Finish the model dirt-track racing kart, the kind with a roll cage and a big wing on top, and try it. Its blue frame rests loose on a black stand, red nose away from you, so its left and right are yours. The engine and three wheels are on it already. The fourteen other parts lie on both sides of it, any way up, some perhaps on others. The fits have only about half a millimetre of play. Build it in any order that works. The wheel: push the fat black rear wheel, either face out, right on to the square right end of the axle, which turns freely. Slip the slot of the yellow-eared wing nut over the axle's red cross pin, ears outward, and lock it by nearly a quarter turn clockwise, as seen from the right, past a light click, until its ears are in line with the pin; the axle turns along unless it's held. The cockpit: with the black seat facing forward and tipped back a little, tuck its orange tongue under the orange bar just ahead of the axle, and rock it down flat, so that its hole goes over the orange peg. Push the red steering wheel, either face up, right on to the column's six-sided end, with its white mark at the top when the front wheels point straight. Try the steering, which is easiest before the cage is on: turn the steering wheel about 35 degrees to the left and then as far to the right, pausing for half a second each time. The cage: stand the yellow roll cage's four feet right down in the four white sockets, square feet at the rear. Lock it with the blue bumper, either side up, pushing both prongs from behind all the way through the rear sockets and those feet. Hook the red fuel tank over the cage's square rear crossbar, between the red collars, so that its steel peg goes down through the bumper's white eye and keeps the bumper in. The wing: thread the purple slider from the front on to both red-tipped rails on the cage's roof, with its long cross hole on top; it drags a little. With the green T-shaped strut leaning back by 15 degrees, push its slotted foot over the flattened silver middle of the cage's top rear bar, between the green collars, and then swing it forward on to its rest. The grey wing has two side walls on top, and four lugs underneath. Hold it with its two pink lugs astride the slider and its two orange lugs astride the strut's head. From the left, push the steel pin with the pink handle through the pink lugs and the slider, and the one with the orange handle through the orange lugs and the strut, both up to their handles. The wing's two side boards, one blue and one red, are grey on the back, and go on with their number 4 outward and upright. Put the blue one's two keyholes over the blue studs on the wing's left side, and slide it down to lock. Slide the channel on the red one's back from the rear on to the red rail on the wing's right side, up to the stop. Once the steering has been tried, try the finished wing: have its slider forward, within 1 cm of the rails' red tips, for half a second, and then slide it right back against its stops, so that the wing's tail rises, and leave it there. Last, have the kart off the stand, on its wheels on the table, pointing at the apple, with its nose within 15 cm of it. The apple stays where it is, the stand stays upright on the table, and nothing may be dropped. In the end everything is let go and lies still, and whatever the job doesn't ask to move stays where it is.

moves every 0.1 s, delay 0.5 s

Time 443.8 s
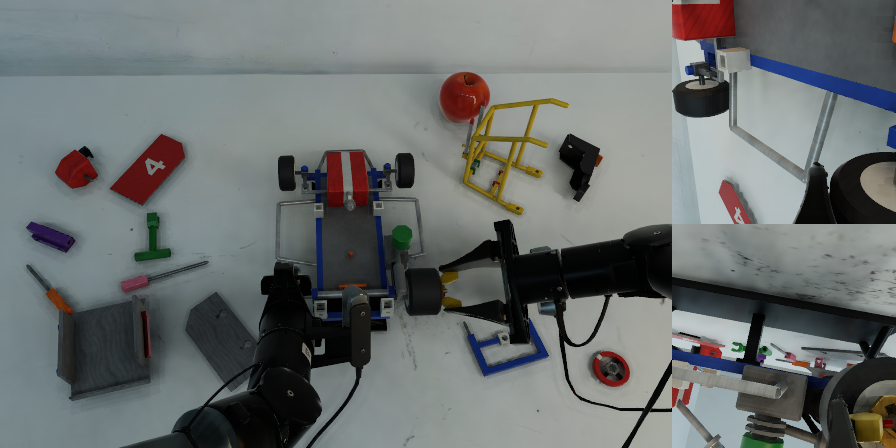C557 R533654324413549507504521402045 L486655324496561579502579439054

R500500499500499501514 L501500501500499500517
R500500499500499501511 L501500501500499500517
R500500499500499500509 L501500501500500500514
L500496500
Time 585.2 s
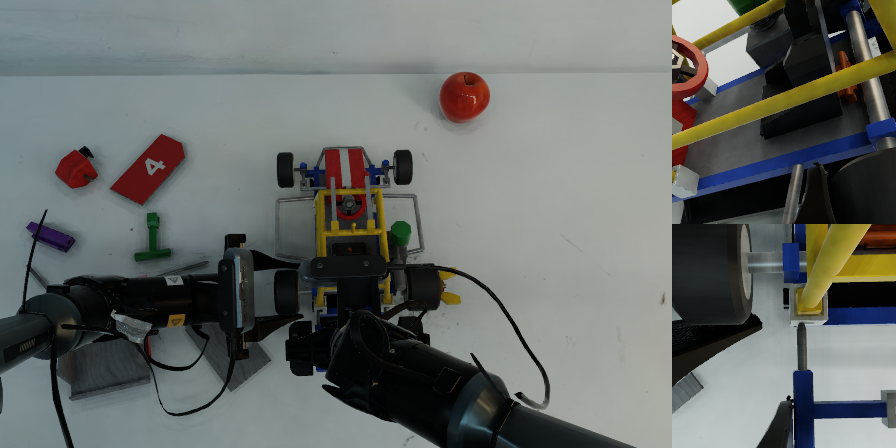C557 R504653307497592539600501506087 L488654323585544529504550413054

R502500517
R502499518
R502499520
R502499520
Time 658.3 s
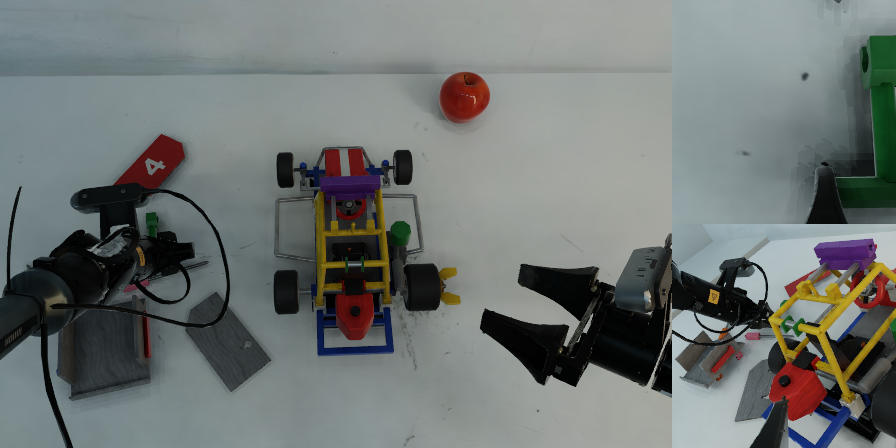C557 R541623308419526552558542570091 L434666344491584554599500515048

L517475494498520516490
L517475494499521516490
L517475495499521517490
R500499501 L517476495499521517490
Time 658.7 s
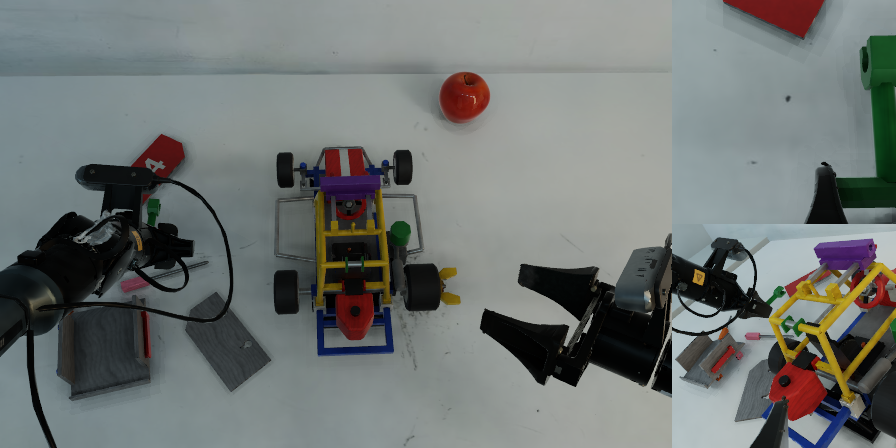C557 R541623308419526552558542570091 L437655342489584553599516495048

L518476495499520517490
L518476495499520517490
L518476495500520517490
L517476495500520517490
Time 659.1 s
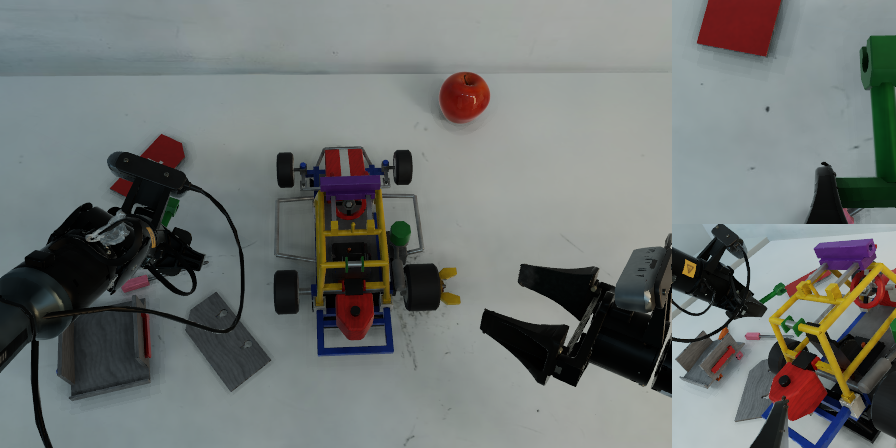C557 R541623308419526552558542570091 L442650340487584552592529475048

L517476495500520517490
L518475495500520517490
L518475495500520517490
R501499500 L518475495501520517490
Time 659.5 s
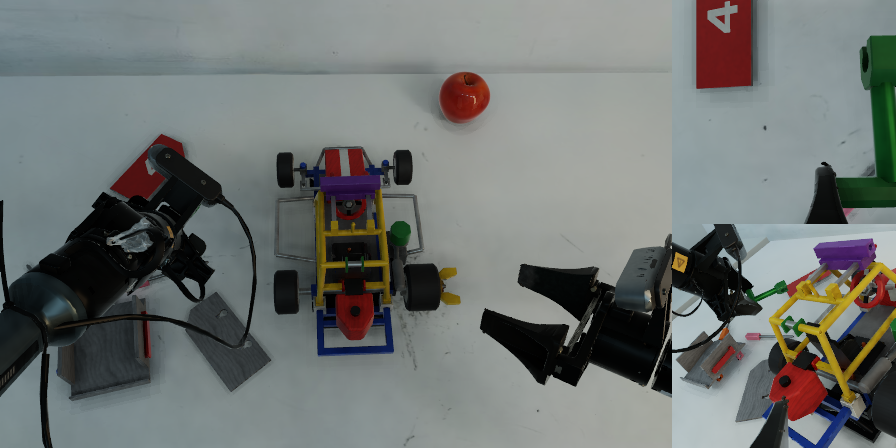C557 R541623308419526552558543569091 L448645337484584552577543454048

R500500500501500500500 L517475495501519518490
L517475494501519518490
R500500500 L516475494501518517490
L514477495501516515490
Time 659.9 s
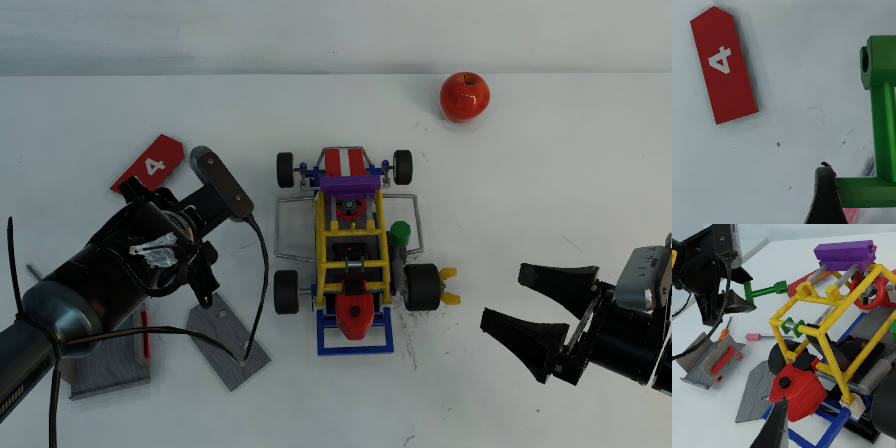C557 R541623309419526552558542570091 L453639335482582554556554437048

L512480496502513512490
L508484498502508508490
L507486498502506507490
L506486499502506506490
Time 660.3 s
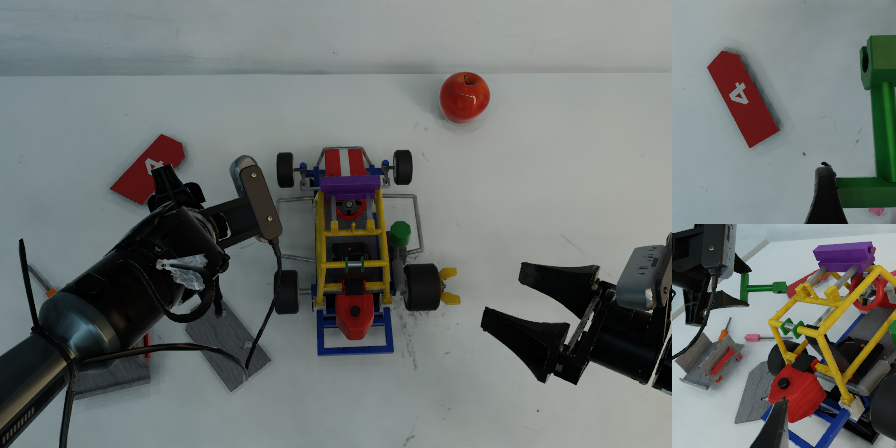C557 R541623309419526552558542570091 L459634333479579557530561427048

L507486498502506507490
L507485498502506507490
L507485498502506507490
L506485498502506506490
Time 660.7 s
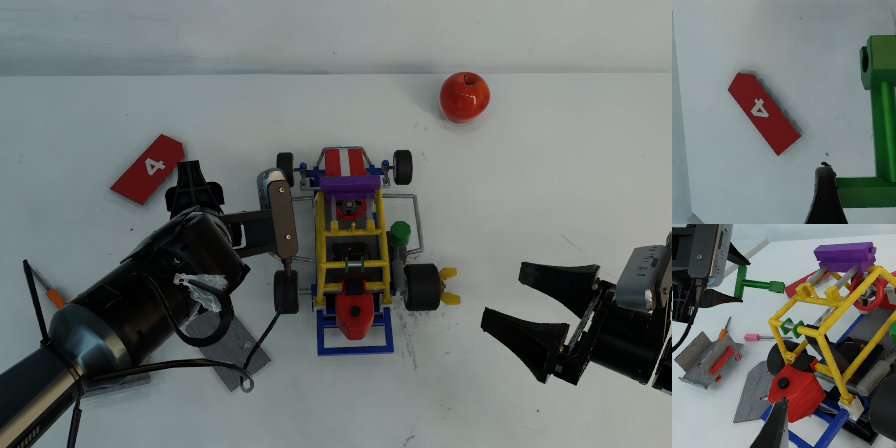C557 R541623309419526552558541570091 L462630331478577560512563423047

L504487499502504504490
L503489500502502502490
L502491501
L502492501
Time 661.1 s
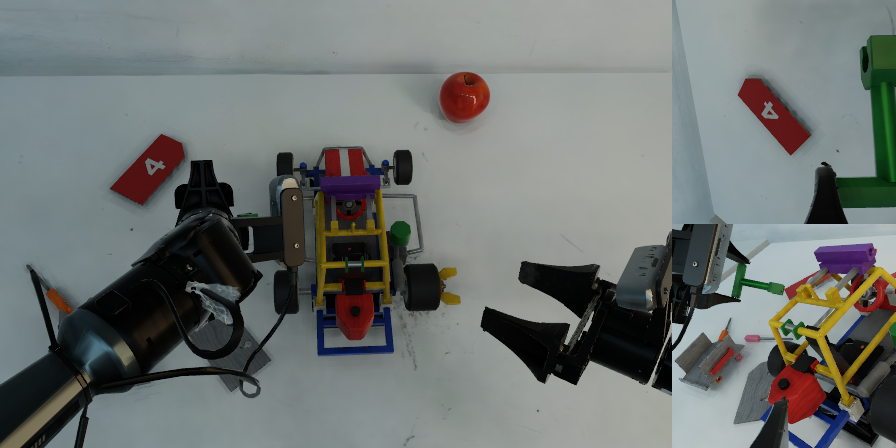C557 R541623309419525552558541570091 L464628331476576561503563423047

L502492501
L501492501
L501493501
L501495500
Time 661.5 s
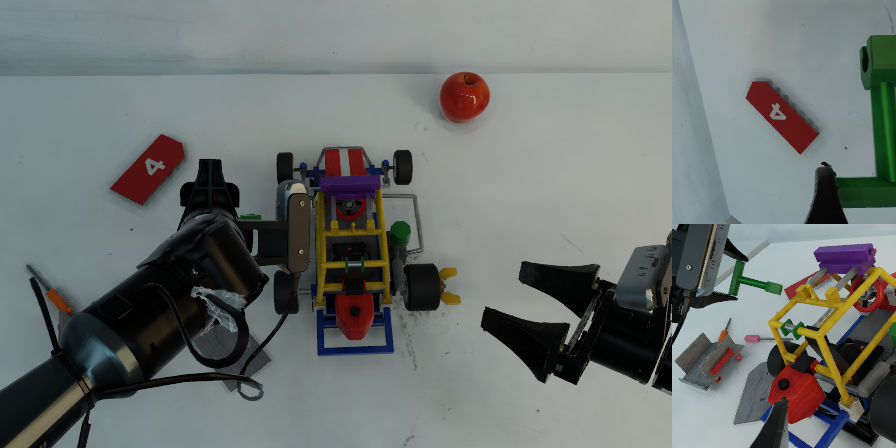C557 R541623309419525552558541570091 L465627330476575562497563423047

L500497500
hold
hold
L505494497500506506490
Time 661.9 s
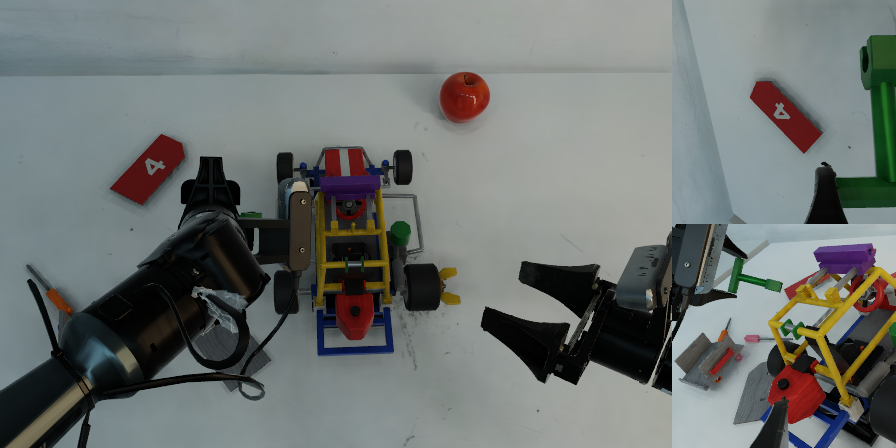C557 R541623309419525552558541570091 L465626330476574563497564423047

L511488494500511512490
R500499500 L515484492501515517490
L516482491501516519490
L515482491501516519490
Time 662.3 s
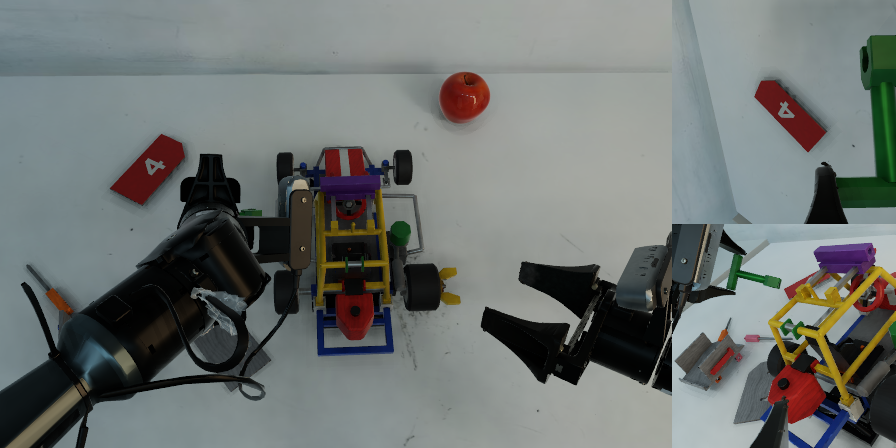C557 R541623309419525552558541570091 L466625330476574563497564424047

L514483490501516519490
L514483490501516520490
L515484491501515520490
L516484491502515520490
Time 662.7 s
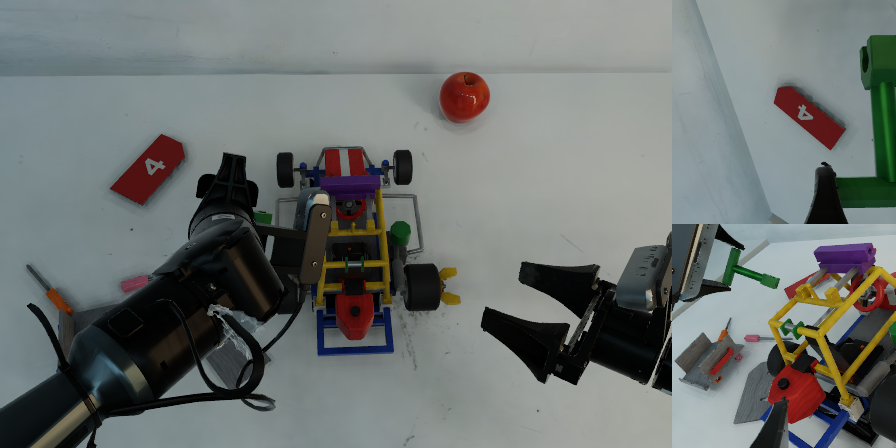C557 R541623309419525552558541570091 L470621328475569568475563426047

L516485491502514521490
L516488491502514521490
L516489492503514521490
L518493493503514522490
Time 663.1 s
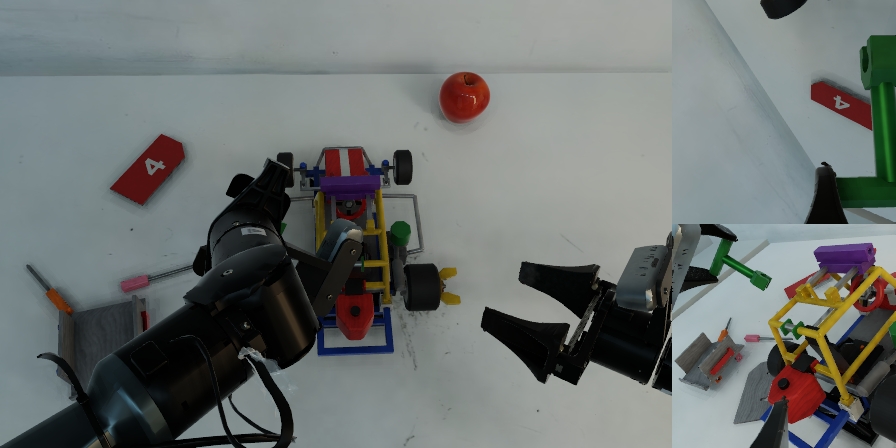C557 R541623309419525552558541570091 L475615325474564572452557433047

L519495493503513522490
R500499500 L521500493504513523490
L522502494504513523490
L523505494505513523490
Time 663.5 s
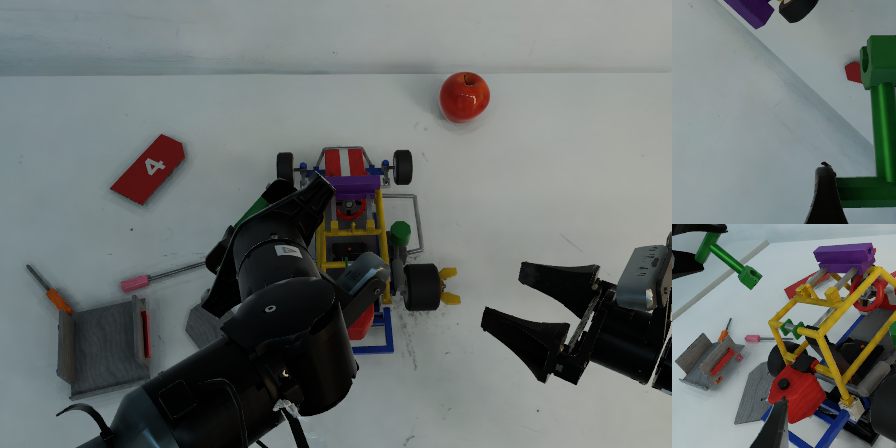C557 R541623309419525552558542570091 L481610322474556578430545444047

R500499501 L524508494505513524490
R501499501 L525511493505513524490
L525512493505513523490
L517510495503509517490
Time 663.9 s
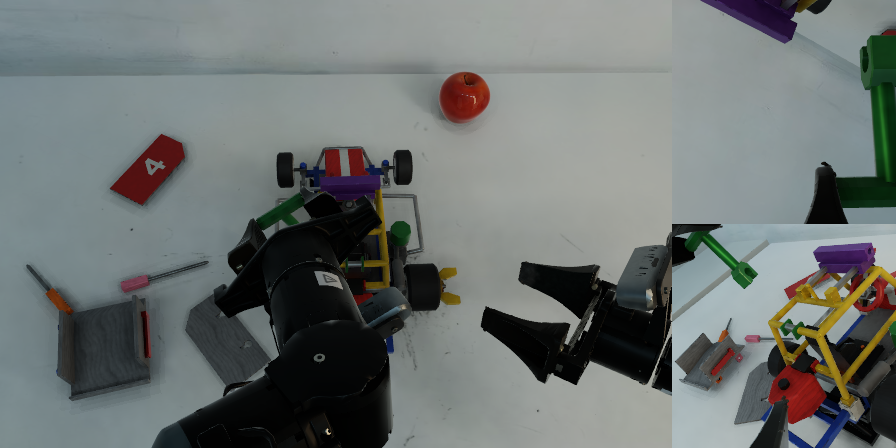C557 R541623309419525552558542570091 L488606320476547585414530459047

L515511495503508514490
R499500499 L514512496503507513490
R499500499 L514513496503507513490
L513513496502506512490
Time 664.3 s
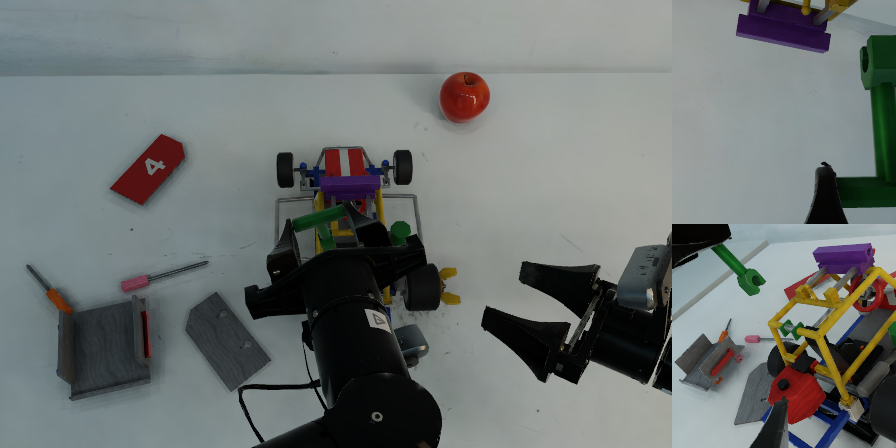C557 R541623309419525553558542570091 L496606318480536591404512475047

L509511497501504509490
R499500499 L506513499501503507490
R500499500 L504515500500502506490
L504517500500502506490
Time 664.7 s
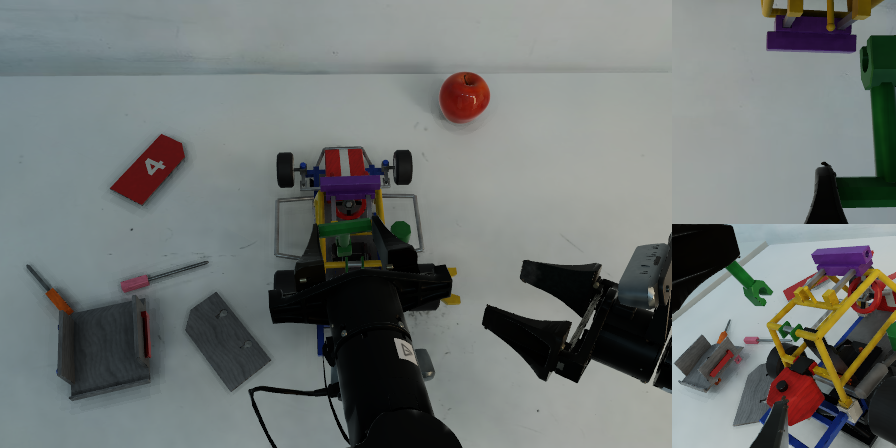C557 R541623309419525553558542570091 L502607316485529594401500484047

L504517500500502505490
L504515500500502504490
L503513500499502503490
L503511500499501503490
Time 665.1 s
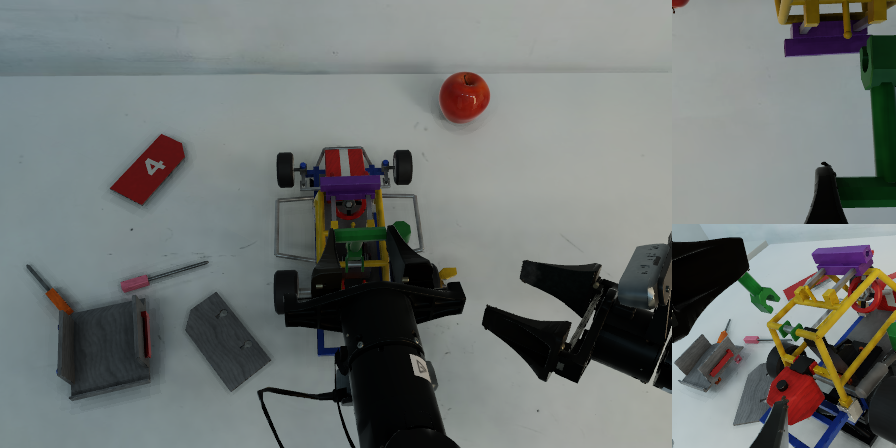C557 R541623309419525553558542570091 L504609315487526596401493489047

L502510500
L502509500
L502509500
L501508500
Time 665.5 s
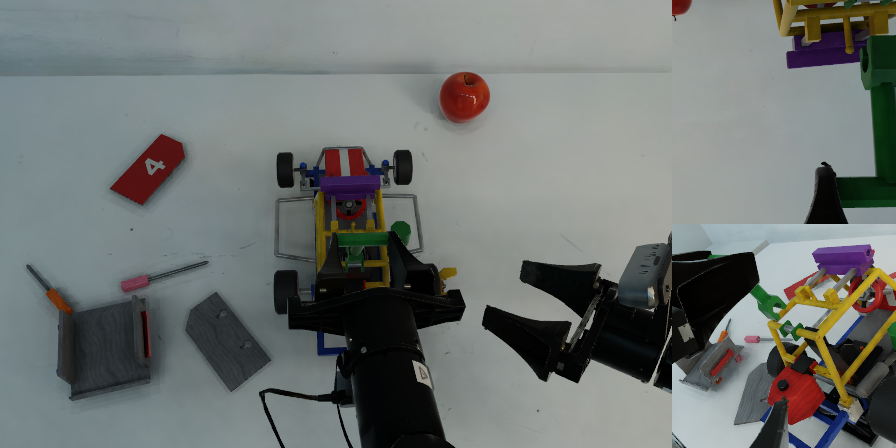C557 R541623309419525552558542570091 L505611315488525596401490490047

L501507500
L500505500
L500503500
hold
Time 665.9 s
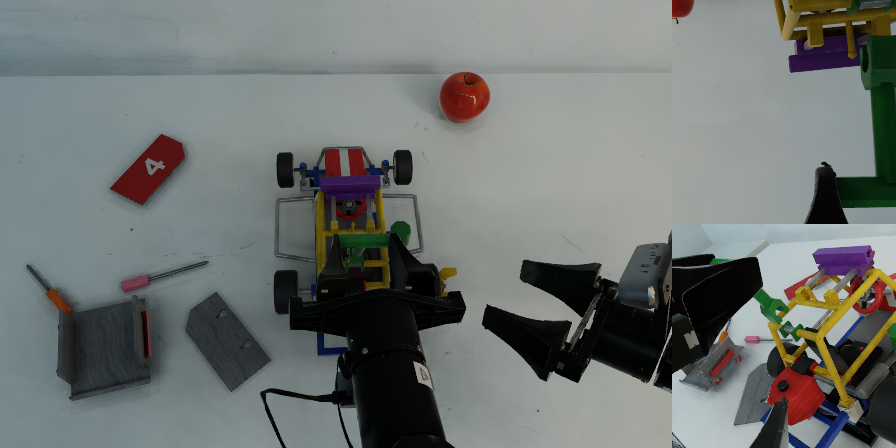C557 R541622309419525552558542570091 L505612315488525596401489490047

hold
hold
L501501500499500499490
L500501501
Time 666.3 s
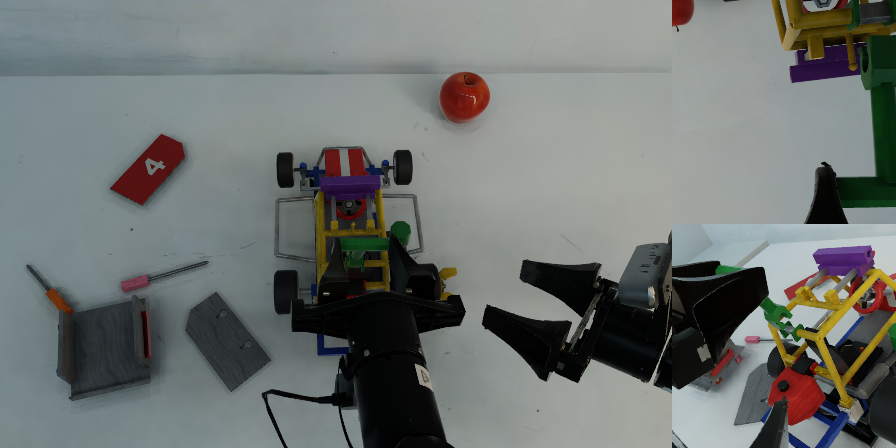C557 R541622309419525552558542570091 L505613315488525596401487491047

L500502501
L500503502
L499503502
L499504502
L498503502
L498503502
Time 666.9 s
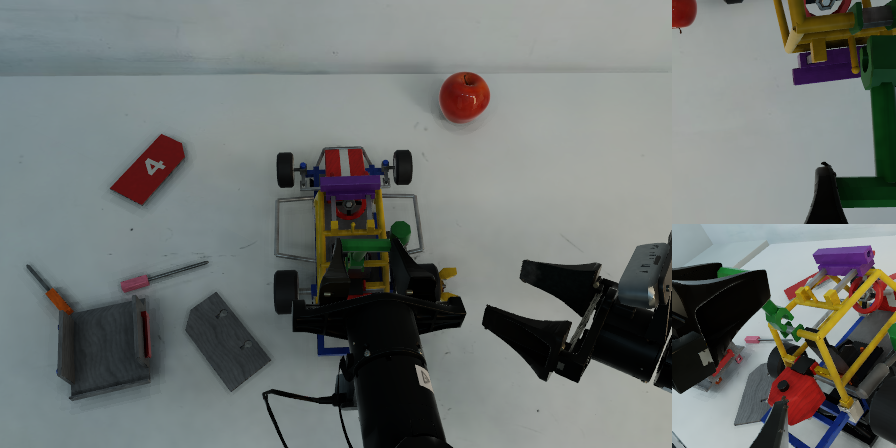C557 R541622309419525552558542570091 L506614315488526596401487491047

L499502502
L500502502
L500502502
L500502502
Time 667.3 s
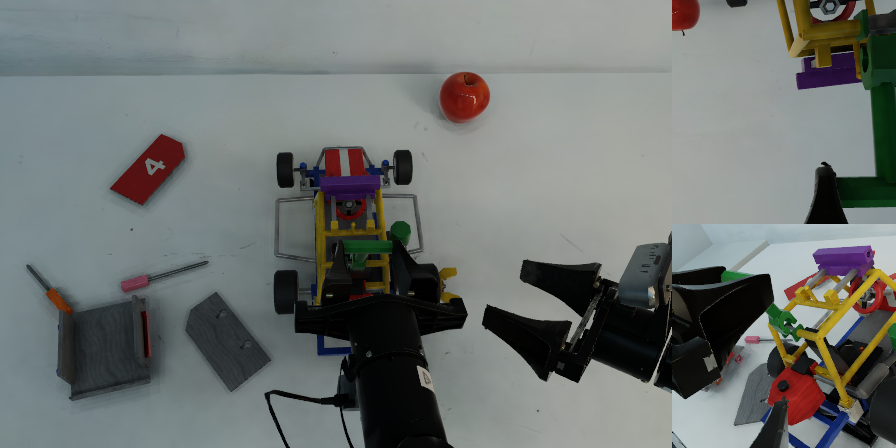C557 R541622309419525552558542570091 L506614316489526596401488492047

L500502503
L499502503
L498503503
L497503503
L498505503
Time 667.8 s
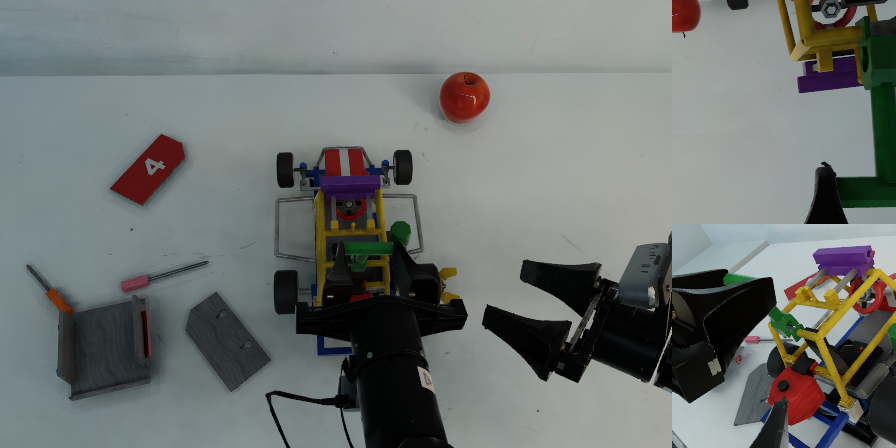C557 R541622309419525552558542570091 L506615316489526596401488492047

L498506503
L498507503
L498508503
L497508503498500498490
L496509503498501496490
L495509503498502495490
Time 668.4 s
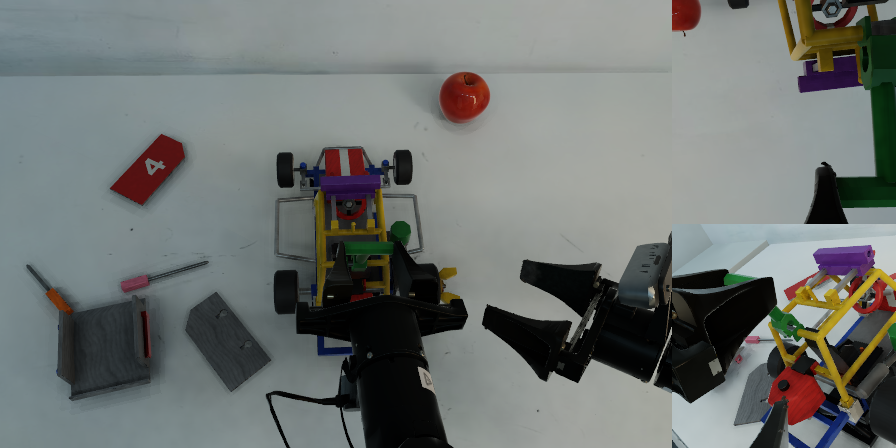C557 R541622309419525552558542570091 L506615316489526596401488492047

L494509504498501494490
L494510504498501494490
L494511504498501493490
L495512505498501495490
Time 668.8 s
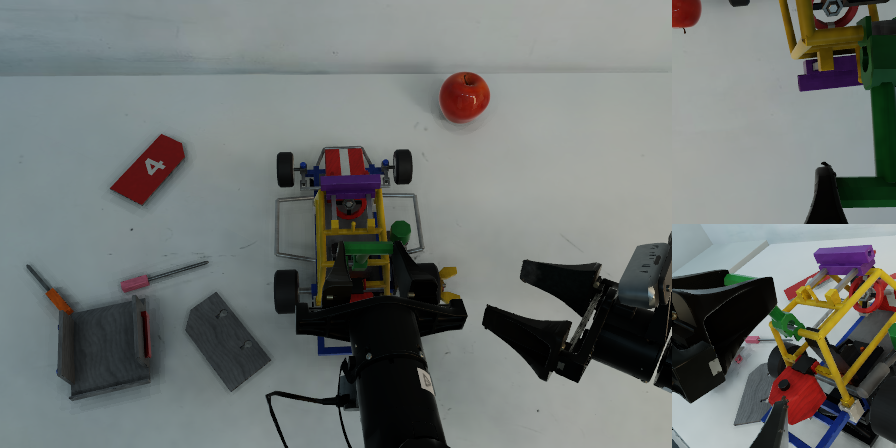C557 R541622309419525552558542570091 L506615316489525596401489492047

L496513505497500498490
L496513504497500499490
L500500500500500500490
hold
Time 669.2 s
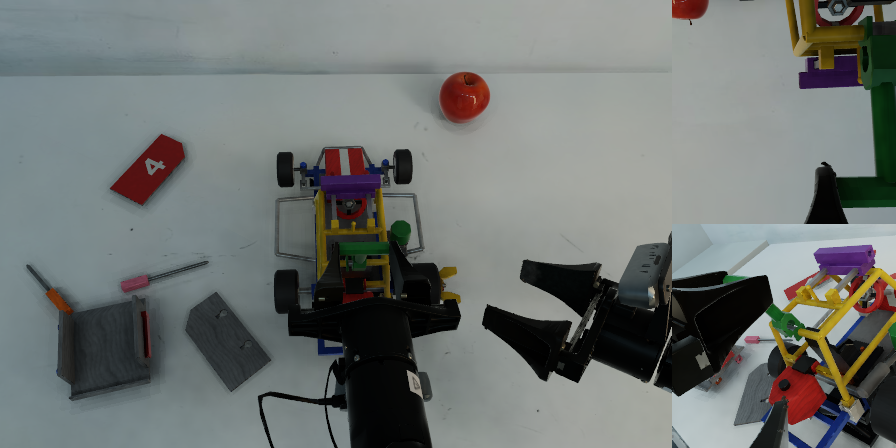C557 R541622309419525552558542570091 L505615316493525597400496493047

hold
hold
L500501502499499502490
L501500502498499504490
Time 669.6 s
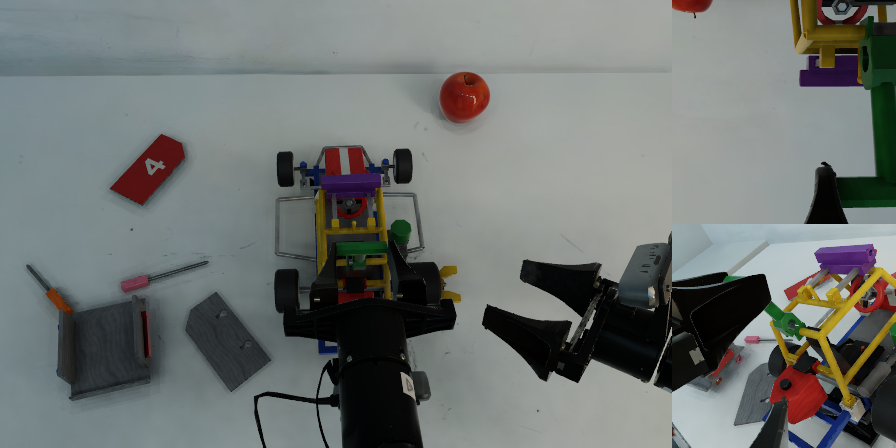C557 R541622309419525552558542570091 L505615316494524597400499494047

L502498502498498506490
L502498502498497506490
L500498502498496506490
L499497502498496506490
L499497501499497505490
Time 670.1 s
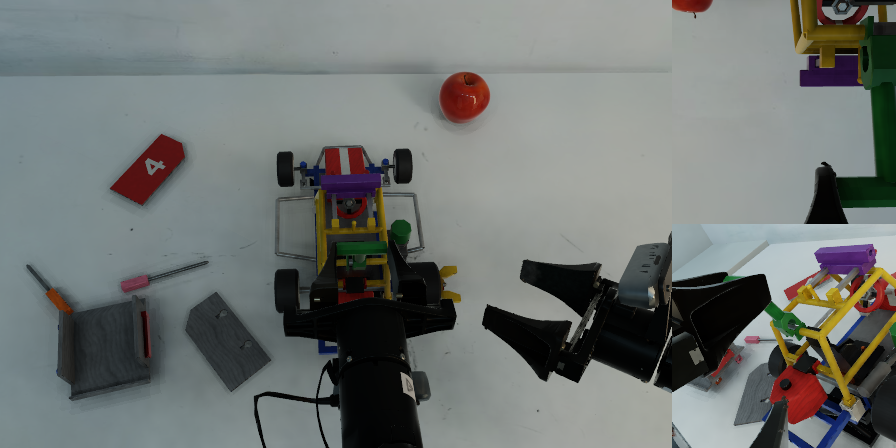C557 R541622309419525552558542570091 L505615316494524597400498494047

L498498501500497503490
L497498501
L496498501
L496498500
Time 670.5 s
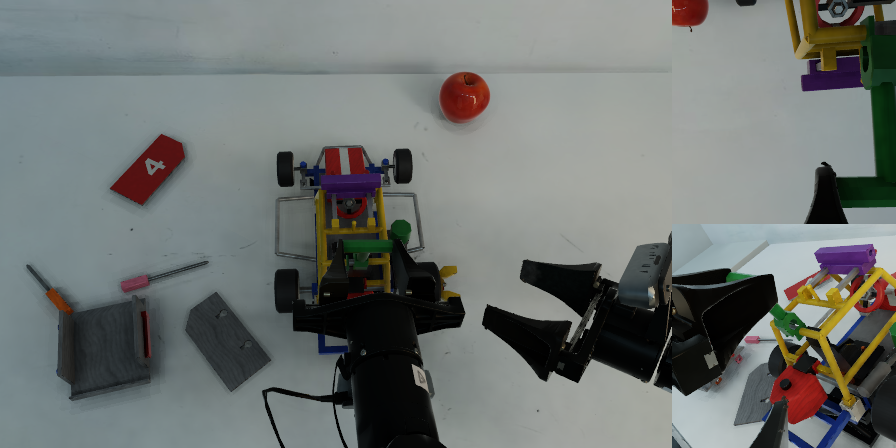C557 R541622309419525552558542570091 L506615316491527596401491493047

L496498500
L497498500
L497498500
L497498500
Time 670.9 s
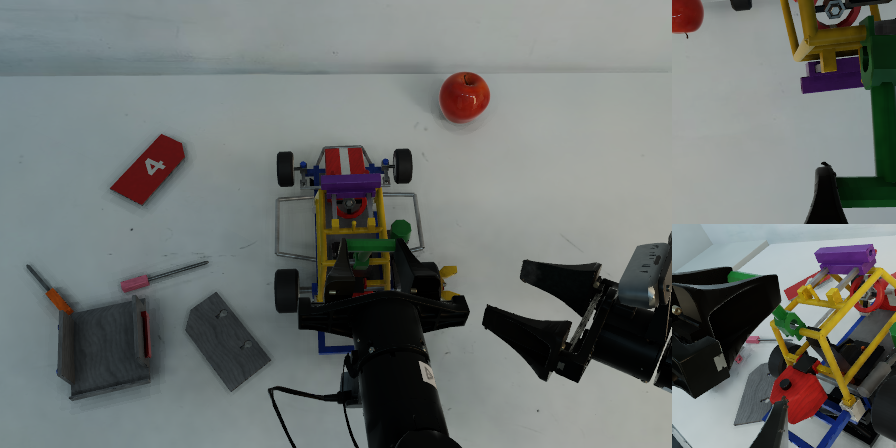C557 R541622309419525552558542570091 L507615316489527596401488492047

L498498500
hold
hold
hold
hold
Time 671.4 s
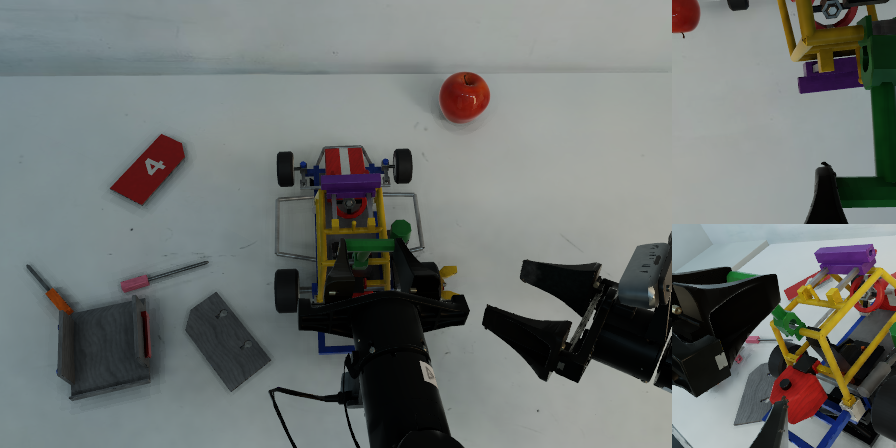C557 R541622309419525552558542570091 L506615316487527596401488490047

hold
L500500501
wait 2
L500501501
L500502501
L501502501
L503502501
L503502501
L504503501
L503503501
L502503500
L501503500
L500504501
L500505501
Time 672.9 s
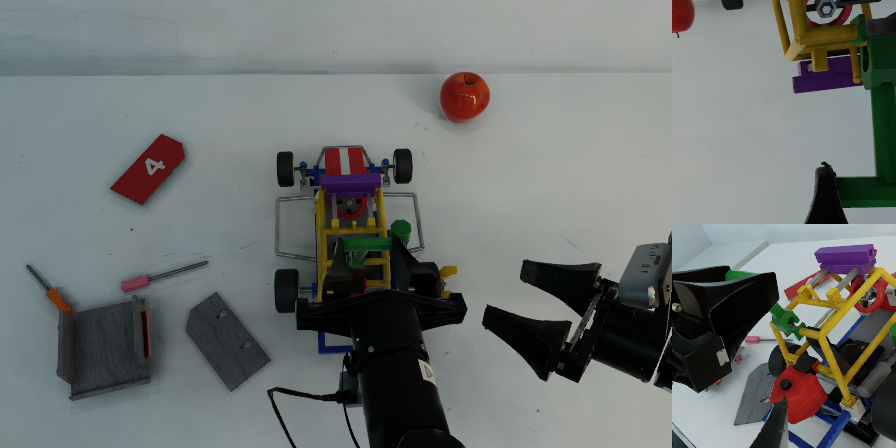C557 R541622309419525552558542570091 L506615317487527595401487490047

L500506501
L500507501
L501507501
L500507501501502498490
L499506501501502496490
L498506501501503495490
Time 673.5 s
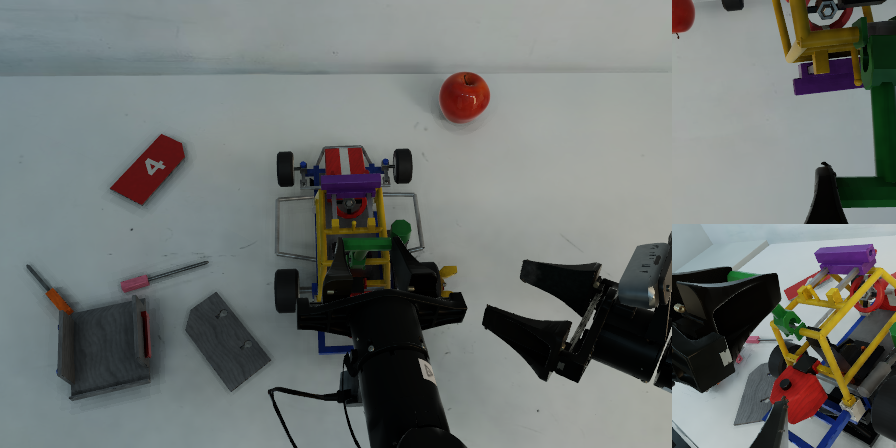C557 R541622309419525552558542570091 L506615317487527595401488490047

L498505501500503494490
L498505501500503493490
L498504500500503493490
L499503500500502495490
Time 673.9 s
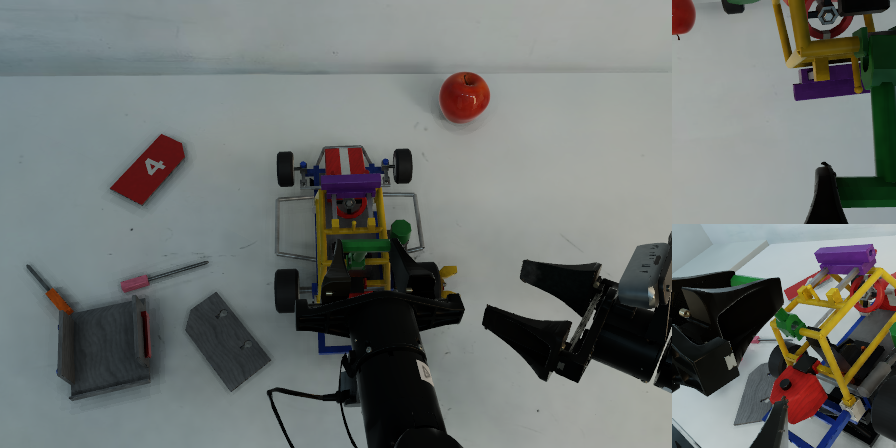C557 R541622309419525552558542570091 L506617317488526596401489490047

L500503501500501497490
L500502500
hold
L501502500
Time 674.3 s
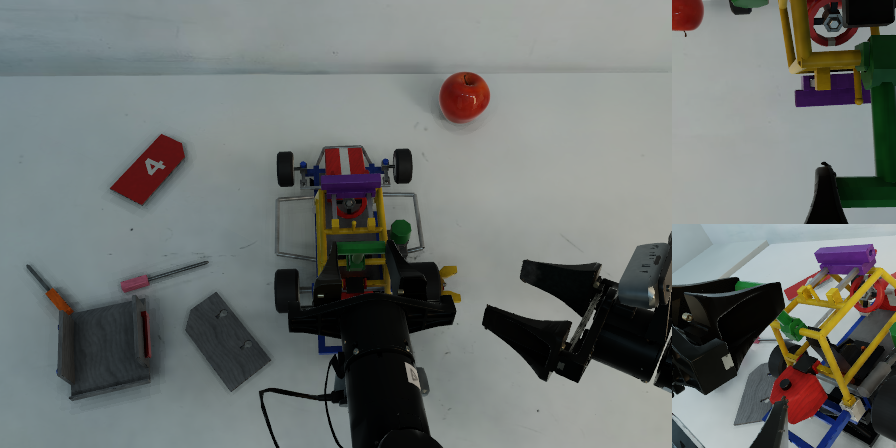C557 R541622309419525552558542570091 L505618317491527596400495492047

L501502500
L501502500
hold
hold
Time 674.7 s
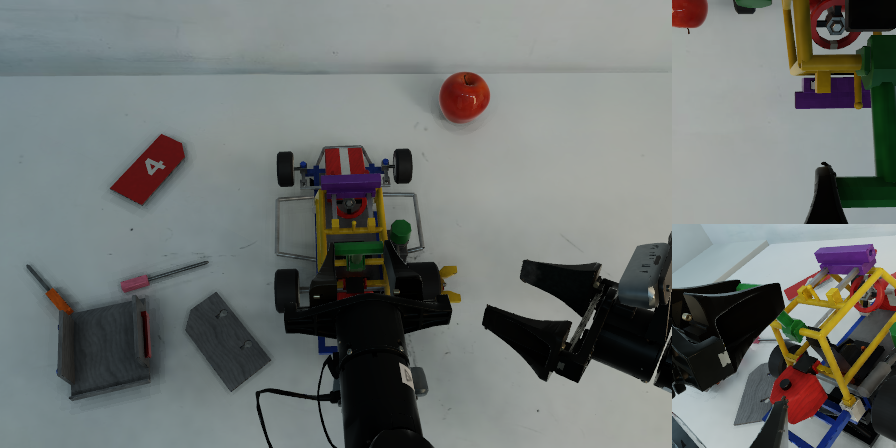C557 R541622309419525552558542570091 L505619317492527596400498492047

hold
hold
hold
hold
L500501500500501500509
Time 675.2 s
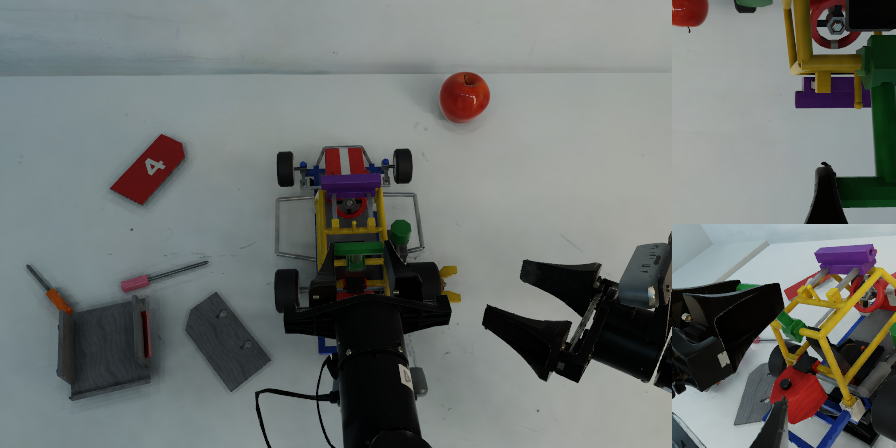C557 R541622309419525552558542570091 L504619317493527596400498493048

hold
hold
hold
hold
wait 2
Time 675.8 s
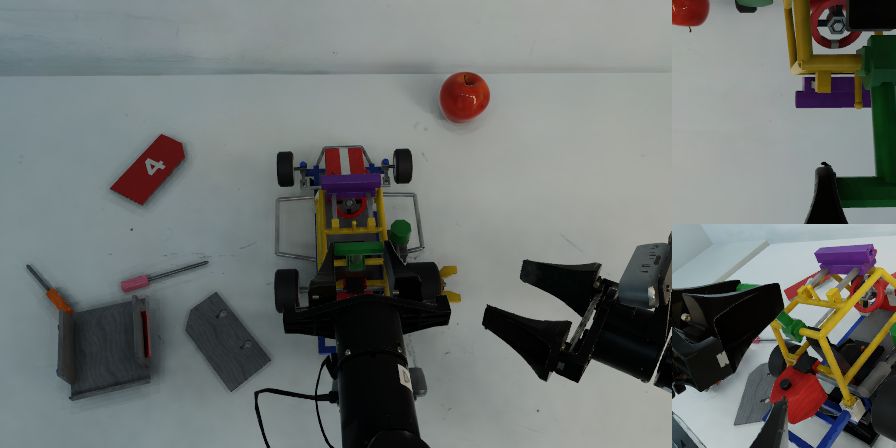C557 R541622309419525552558542570091 L504619317493527596400499493048

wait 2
L500499504498500500500
L500498507496500500500
L500498511495500500500
L500498511494499500500
L500499511493499500500
L500500511493500500500
L501501511493500500500
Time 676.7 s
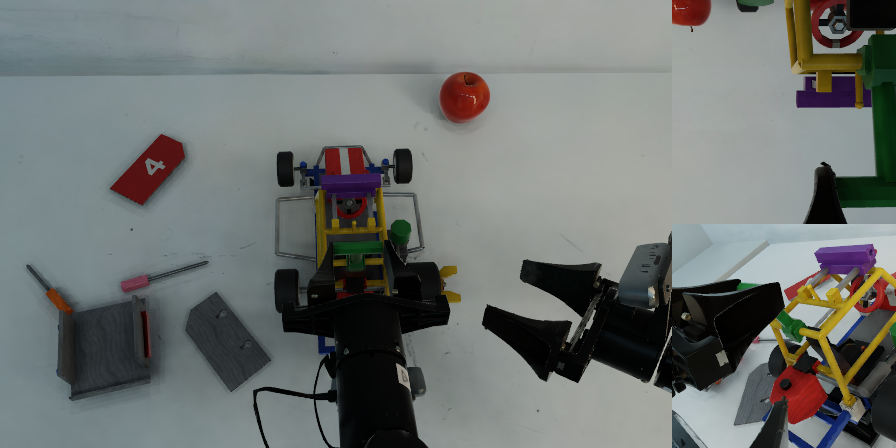C557 R541622309419525552558542570091 L504618318494527596400499494048

L501502511494500501500
L501503511494500501500
L501504511494500501500
L501505511493500500500
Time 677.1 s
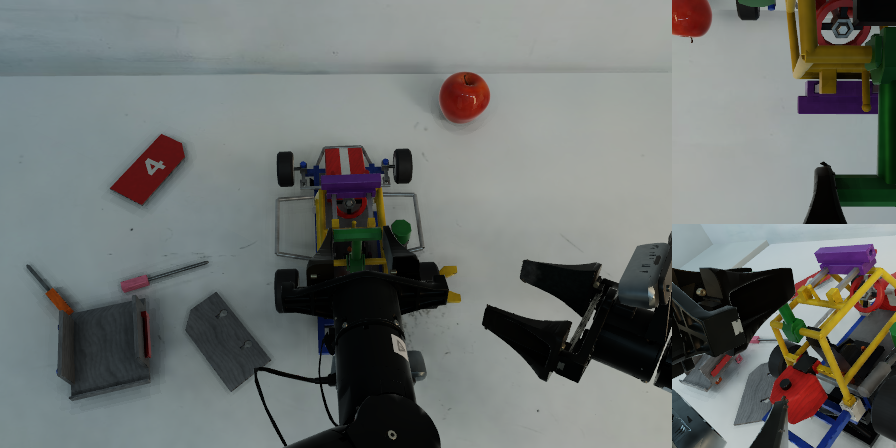C557 R541622309419525552558542570091 L504618322494534594400499494048

L501506510493500500500
L501504506495500501500
L500505505496499501500
L500505505496499501500
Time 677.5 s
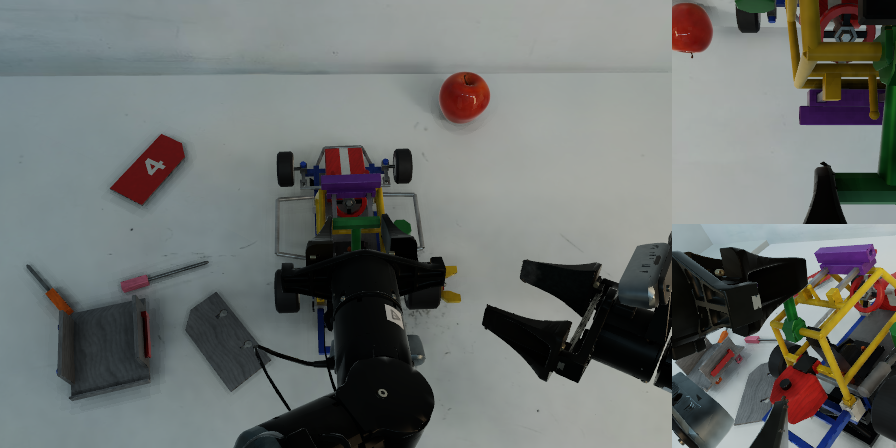C557 R541622309419525552558542570091 L504619325495540592400500494048

L500505506496499501500
L501507506495500501500
L500507506495500501500
L501507505495500501500
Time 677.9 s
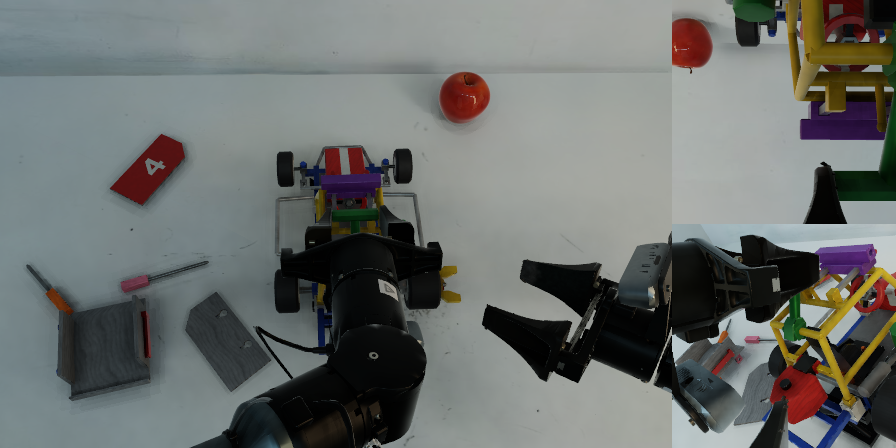C557 R541622309419525552558542570091 L504620328495545589400500494048

L501505503496499501500
L500503501
L500503500
L500503500
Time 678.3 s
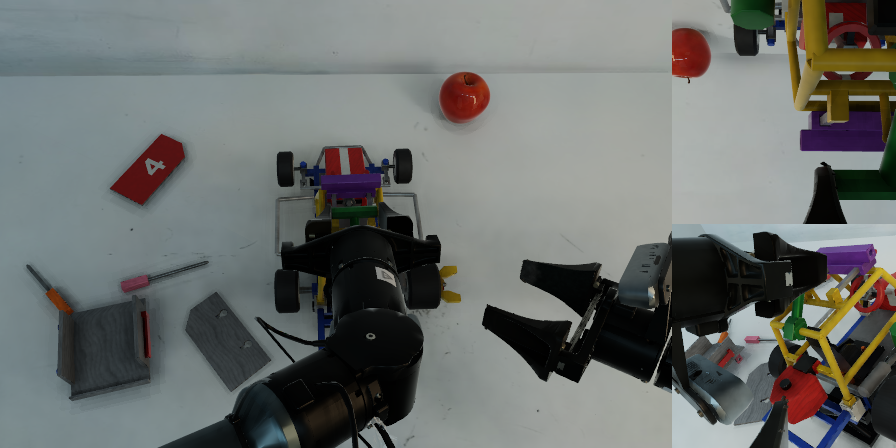C557 R541622309419525552558542570091 L504621330495549587400500494048

L500503500
L500503500
L500503500
L500503500
